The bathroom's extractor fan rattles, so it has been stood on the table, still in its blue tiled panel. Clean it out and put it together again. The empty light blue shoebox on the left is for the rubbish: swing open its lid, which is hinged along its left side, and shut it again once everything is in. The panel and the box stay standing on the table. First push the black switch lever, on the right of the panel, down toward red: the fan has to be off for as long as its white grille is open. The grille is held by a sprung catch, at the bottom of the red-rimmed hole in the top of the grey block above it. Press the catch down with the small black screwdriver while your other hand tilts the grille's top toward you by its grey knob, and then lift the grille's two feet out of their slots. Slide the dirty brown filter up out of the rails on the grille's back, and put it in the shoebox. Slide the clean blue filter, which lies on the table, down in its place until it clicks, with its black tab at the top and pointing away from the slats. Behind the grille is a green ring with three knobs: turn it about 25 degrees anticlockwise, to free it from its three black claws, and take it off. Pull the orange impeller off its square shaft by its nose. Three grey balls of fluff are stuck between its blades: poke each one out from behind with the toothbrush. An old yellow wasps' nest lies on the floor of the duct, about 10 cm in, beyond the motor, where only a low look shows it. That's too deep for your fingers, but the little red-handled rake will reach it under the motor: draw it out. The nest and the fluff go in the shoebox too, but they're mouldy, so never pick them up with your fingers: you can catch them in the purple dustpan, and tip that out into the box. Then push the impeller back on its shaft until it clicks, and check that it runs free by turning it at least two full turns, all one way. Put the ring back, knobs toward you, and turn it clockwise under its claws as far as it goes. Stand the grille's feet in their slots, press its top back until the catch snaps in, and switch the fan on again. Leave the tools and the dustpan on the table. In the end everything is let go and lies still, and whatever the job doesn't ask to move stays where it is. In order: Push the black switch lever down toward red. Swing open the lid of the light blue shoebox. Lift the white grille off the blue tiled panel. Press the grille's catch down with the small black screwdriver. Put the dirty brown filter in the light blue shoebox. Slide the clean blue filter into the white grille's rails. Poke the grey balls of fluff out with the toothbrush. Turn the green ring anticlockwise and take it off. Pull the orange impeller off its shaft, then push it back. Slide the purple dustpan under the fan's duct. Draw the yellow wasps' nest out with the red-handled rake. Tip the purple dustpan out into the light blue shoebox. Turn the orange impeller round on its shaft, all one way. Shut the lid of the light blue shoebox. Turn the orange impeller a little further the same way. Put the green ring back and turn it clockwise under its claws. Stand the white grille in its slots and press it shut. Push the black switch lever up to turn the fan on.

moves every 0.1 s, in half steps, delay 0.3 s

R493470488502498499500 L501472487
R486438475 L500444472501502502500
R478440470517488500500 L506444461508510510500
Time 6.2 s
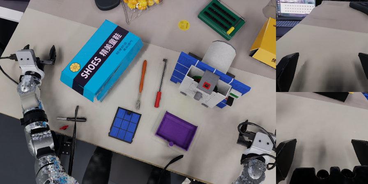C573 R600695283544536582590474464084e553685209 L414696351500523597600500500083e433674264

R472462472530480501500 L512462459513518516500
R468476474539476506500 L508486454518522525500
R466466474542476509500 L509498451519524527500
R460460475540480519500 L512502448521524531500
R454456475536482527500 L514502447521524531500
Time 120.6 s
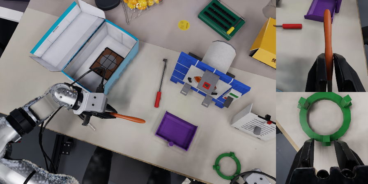C573 R578702244467582546582501558030e567645188 L484684287578561483479500402012e420642260

R506466493
R508450493
R511440500508498499500
R509454507508498499500
R506470510508498499500
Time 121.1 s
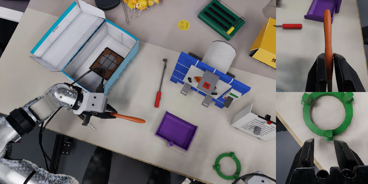C573 R578700241466583544582503557030e567643187 L484684287578561483479500402012e420642260

R495482519513508506500
R486482531520518512500
R477482541524528518500
R475480546527528520500
R472482550528530521500
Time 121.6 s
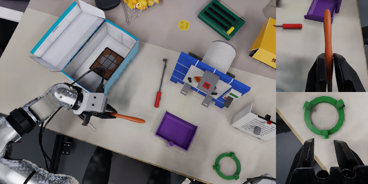C573 R579694242466580549583501555030e566642185 L484684287578561483479500402012e420642260

R468480551528528521500
R465480554528528521500
R465484552526528522500
R463484555526530522500
R463486553524530523500
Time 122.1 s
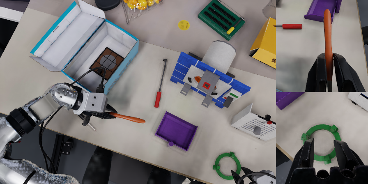C573 R574691251470565570593505535030e564647182 L484684287578561483479500402012e420642260

R460484552524528523500
R460484552524528523500
R459484550524528523500
R459484550524528523500e487564510
R459482550524528523500e484568515
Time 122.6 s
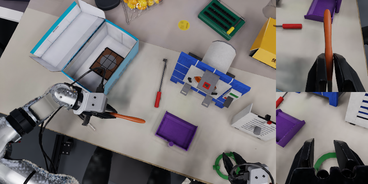C573 R568688263481546587598515514030e563654180 L484684287578561483479500402012e420642260

R457482549521528522500
R456482547521526520500
R456478547523528521500
R459476548523528521500
R456474547522528519500
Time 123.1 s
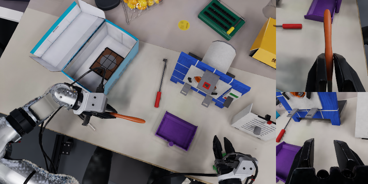C573 R562685274497528596595530494030e559668184 L484684287578561483479500402012e420642260

R456472547522528519500
R456470547522528519500
R456470547522528519500
R458468546522528519500
R470478529514518509500
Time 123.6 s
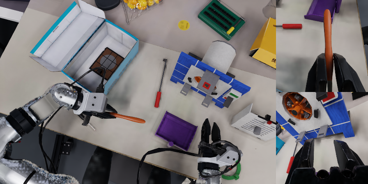C573 R555681285518514598585548478030e552683194 L484684287578561483479500402012e420642260

R471476524514516508500
R473474524514516508500
R469470529518516512500
R477476518511510506500
R478478515510508505500
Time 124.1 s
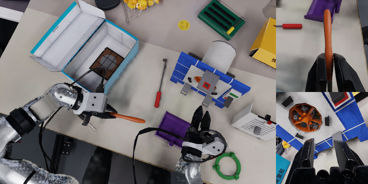C573 R550678293535506594574560468030e542691206 L484684287578561483479500402012e420642260

R477476513512506504500
R474474516513506506500
R475474514512506504500
R475472514512506504500
R477474513512506504500
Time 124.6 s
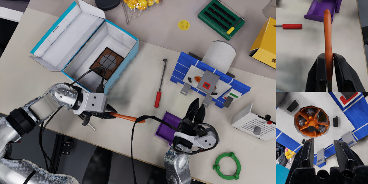C573 R548676297544504590566566464030e534693213 L484684287578561483479500402012e420642260

R476474511510504503500
R480476508509500501500
R480476504508496499500
R484476502508496499500
R484476502508496499500
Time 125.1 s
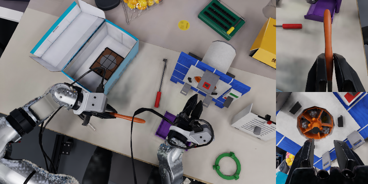C573 R546675299550503586561570462030e530694217 L484684287578561483479500402012e420642260

R482476503508496499500
R482476503508496499500
R482476503508496499500
R481476501508496499500
R481476501508496499500
R481476501508496499500
R482476503509494501500
R484476502509494501500
R482476503509494501500
R481476501509494501500
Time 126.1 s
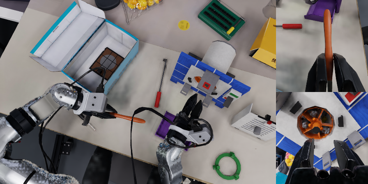C573 R546675300551503586561569461030e529694218 L484684287578561483479500402012e420642260

R483476500508496499500
R483476500508496499500
R484476502508496499500
R482476503508496499500
R481478501508496499500
R481478501508496499500
R483478500508494499500
R484478502508494499500
R482478503509494501500
R481480501507494502500
